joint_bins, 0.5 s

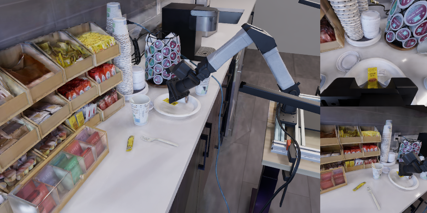R joints 21 125 82 -5 33 32, 510 120 32, 72 -30 -62, -40 -92 -2, 29. Camera 119 1219 681, 33 -80 -50, -92 -38 0

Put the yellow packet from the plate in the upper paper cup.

126 123 127 114 116 123 93
